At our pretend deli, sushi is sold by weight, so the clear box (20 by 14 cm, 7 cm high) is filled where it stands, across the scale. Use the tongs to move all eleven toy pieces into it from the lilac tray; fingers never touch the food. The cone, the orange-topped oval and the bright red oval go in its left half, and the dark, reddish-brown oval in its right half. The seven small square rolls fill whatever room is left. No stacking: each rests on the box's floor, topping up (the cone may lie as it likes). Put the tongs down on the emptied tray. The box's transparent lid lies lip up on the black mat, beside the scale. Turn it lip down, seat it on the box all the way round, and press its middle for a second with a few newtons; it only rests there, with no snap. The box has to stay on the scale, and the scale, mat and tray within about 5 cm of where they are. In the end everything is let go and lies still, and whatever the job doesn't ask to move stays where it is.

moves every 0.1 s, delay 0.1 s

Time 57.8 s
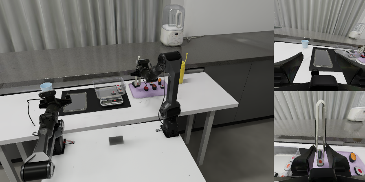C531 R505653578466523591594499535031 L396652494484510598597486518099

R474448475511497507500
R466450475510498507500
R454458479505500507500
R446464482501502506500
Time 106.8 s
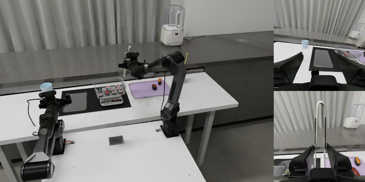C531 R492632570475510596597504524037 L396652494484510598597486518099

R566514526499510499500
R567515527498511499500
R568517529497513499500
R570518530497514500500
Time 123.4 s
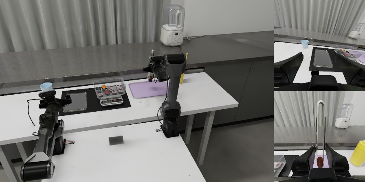C531 R527643579477510597597497523029 L396652494484510598597486518099

R446476477505497505500
R444481480502498505500
R441484484498499505500
R438484487496500505500
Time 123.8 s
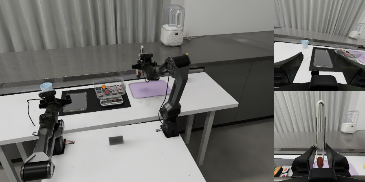C531 R506631570470500595595501530029 L396652494484510598597486518099

R435489490493500504500
R433497492491499503500
R432507493491498499500
R432514493492496497500
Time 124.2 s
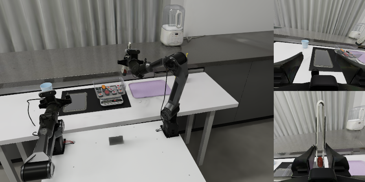C531 R484625566470504595595512529029 L396652494484510598597486518099

R442525496493495493500
R451533497495494491500
R465536500496494489500
R475536502497495489500
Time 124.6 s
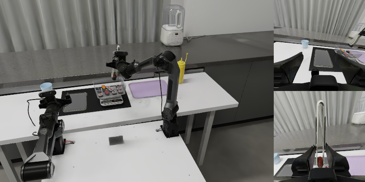C531 R468633565469514594595512529029 L396652494484510598597486518099

R482528502499495490500
R486521501500495492500
R488510500501495494500
R490503499502495495500
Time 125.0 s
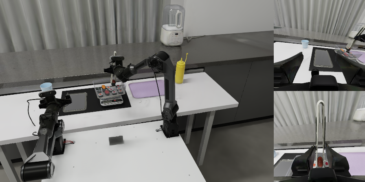C531 R466642566470520593596507529029 L396652494484510598597486518099

R491499498502495496500
R491500498502495496500
R491500498502495496500
R492500498502495497500
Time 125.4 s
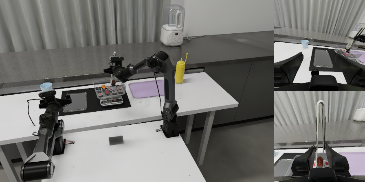C531 R465642567471520593596506529029 L396652494484510598597486518099

R493500498502495497500
R494501498501496498500
R497502499
R500502500
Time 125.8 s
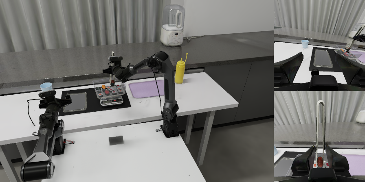C531 R463642566467520592594503533029 L396652494484510598597486518099

R501502500
R502501500
hold
hold
hold
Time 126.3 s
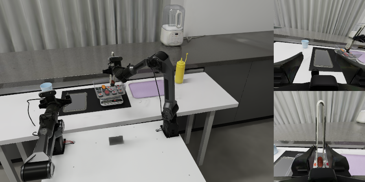C531 R463643566467520592594503534029 L396652494484510598597486518099

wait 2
R502503502500501499500
R503506503499501498500
R500515504498501497500
R497523504497501495500
R496519503498501496500
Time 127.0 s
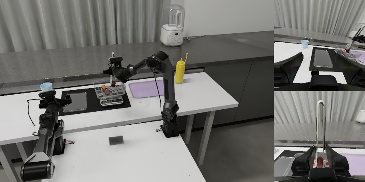C531 R463645567468522592594502533029 L396652494484510598597486518099

R498510502
R499501501500501500514
R500497501500501501507
R500497501
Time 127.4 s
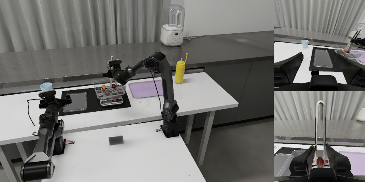C531 R463650567468524592594499533037 L396652494484510598597486518099

R500497501
R500497501
R500498500
hold
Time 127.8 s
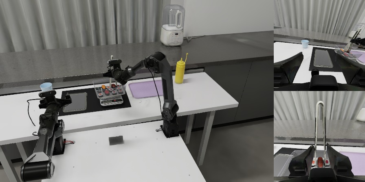C531 R463649567469524592595499533037 L396652494484510598597486518099

R501493499501500502500
R503487498502500503500
R507471495504500506500
R512457492506499508500
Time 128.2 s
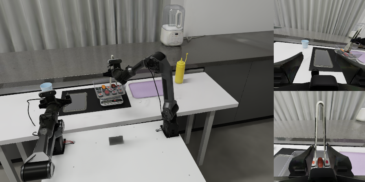C531 R463647567469523592595501532037 L396652494484510598597486518099

R514447495507497507473
R514444499508495505473
R508444513510490495486
R502444525513486487495
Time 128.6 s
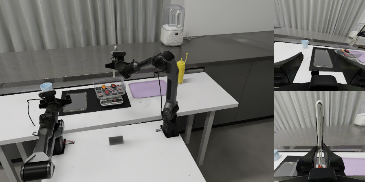C531 R468630567466514593594507534016 L396652494484510598597486518099

R499453531514483477495
R499464530513482470495
R502484525511482464505 L500499501498500500500
R505498521509483460500 L500497502495500500500
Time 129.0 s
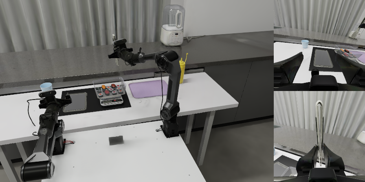C531 R469615578453510587585480548016 L396652494484510598597486518099

R510518518505484459500 L499494506489500499492
R513532517501486458500 L499487510485500499492
R518544514498488459500 L498481515481500499488
R522549512495489460500 L497480519478501499492
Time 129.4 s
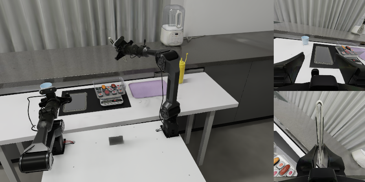C531 R472618584445525580560445558016 L396653495484521596597487519092

R528554508493490462500 L496483524476501499488
R532556506491490463500 L495487526475501499491
R537559503489491464500 L494492529475501499488
R540561500487491464500 L493495531474501499492
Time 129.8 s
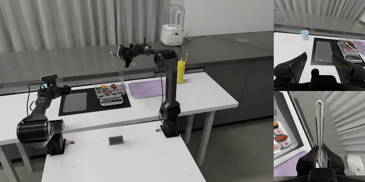C531 R483638587455557569514429569016 L394649502485550585597491522074

R545562495485491464500 L492500533474501498488
R548562491483491464500 L492504534475501497491
R553561486481491463500 L492510534475501497488
R556559482479491463500 L491513533475502497492
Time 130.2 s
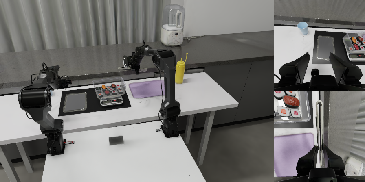C531 R496655587475578557480438576016 L392651512487571569597495524060

R559556478477492463500 L490518532474502497488
R561552474476492463500 L490522529474502497491
R554546474477494469500 L490527526474502497488
R546541475479496474500 L490530523474502496492
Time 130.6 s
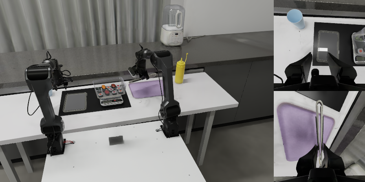C531 R514671584504592540451467581016 L388660526492589544597497524045

R532535480483499483500 L491533517475502496488
R522532482485501490500 L492533513476502496492
R516529483487503494500 L495527505481502497495
R514528484488503495500 L497520499486502498500
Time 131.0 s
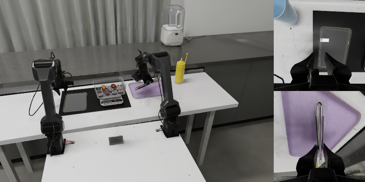C531 R523682582521594529441488580016 L384679537497599516597499522029

R512522485489503496500 L499507493492501499500
R510517485491503496500 L501497491495501499500
R510511485492503497500 L501487491
R509507485492503497500 L501482492
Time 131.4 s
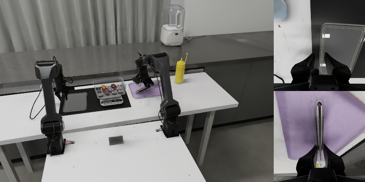C531 R524688582522594525441492581016 L383688537499600507598500522029

R509506484492503497500 L502479492
R510505483492503497500 L502478491
R510505482492503497500 L502478491
R510505482492503497500 L502478491
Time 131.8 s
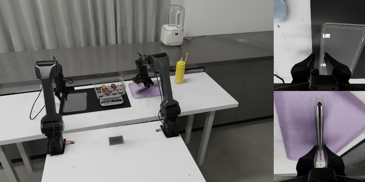C531 R524688582522594525441492580016 L383689538499600507598500521029

R509505484493503497500 L502480491
R507505486494503498500 L502485492
R504503490496502499500 L502492493
R502502493497501499500 L501497495
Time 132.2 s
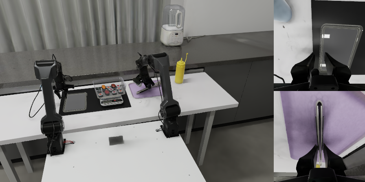C531 R525689580524595521442496581016 L383684537499600508598500521029

R501501495 L500499497
R501501497
hold
hold
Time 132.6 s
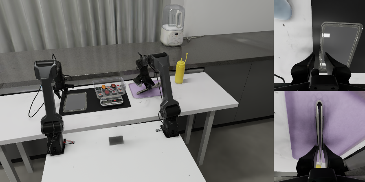C531 R526689578525595519443499582016 L384684536499600507598499521029

hold
R500501499500500500540 L500507500
R500501500500500500540 L500514500499500500500
R499500500500500500533 L500523500498500500500
R499500502501500500513 L501532499497500500500
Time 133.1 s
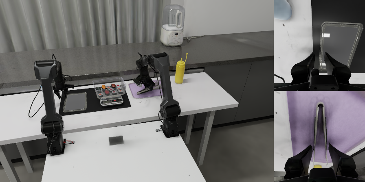C531 R526689578525595518443499582053 L384684536499600506598500521029

R499500502 L501531499
R499500502 L502526499
R498496501 L502517500
R498492500 L502511500
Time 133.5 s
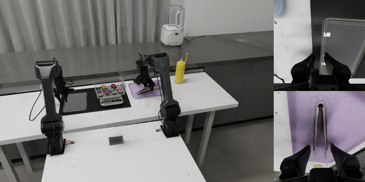C531 R526689578525595518443499582061 L383691535499600504598500521029

R496482499 L502509499
R495472498 L502508498
R491463499505503503500 L502508499499501499472
R488459500509506506500 L502508499499501499472
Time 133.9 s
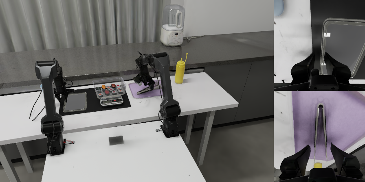C531 R526686577526595518444500583061 L383691536499600505598500521029

R483460502515511511500 L502507499499500500487
R479461504521516516500 L501506498
R474464504524519521500 L501506498
R470466506527520525500 L500506498
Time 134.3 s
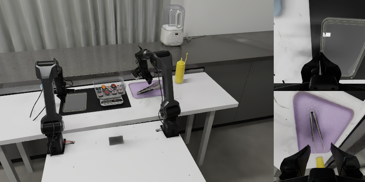C531 R523673577521594527453485587061 L383692536499600505598500521001

R467466506526519528500 L500502498
R465465507526518531500 L500499498
R462465505523516533495 L502488497501500500500
R460464503521515536495 L503477495503500500500
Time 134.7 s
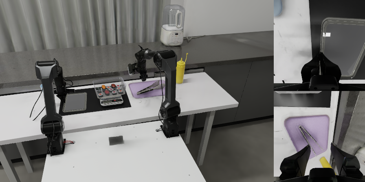C531 R514664576506588548481454587061 L383692536499600505598500521000

R457465499518513538500 L506460492508500501500
R454464497517511540500 L509446491513500502500
R451465494513508542500 L513440489518499501500
R449464491511506543500 L517440489520498500500
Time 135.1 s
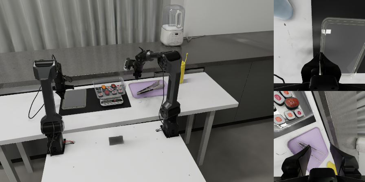C531 R503656572485575564520439576057 L385681533497599514598500520000

R447464487507504545500 L521445493521496494500
R445464483504503547500 L523449500522494490500
R445466478501501547495 L524453505523493484500
R446467475497500547495 L524455509523492481500
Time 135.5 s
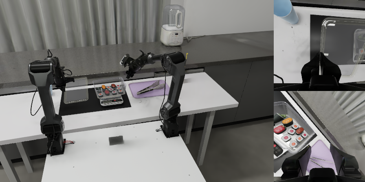C531 R490650566463562569549450571056 L391665529501594533597491523000

R446466471494497547495 L521454511524492480500
R449465472494497545500 L520452513524491480500
R459467479495495537500 L513464512518493486500
R459468474491492537500 L510466512517494488500
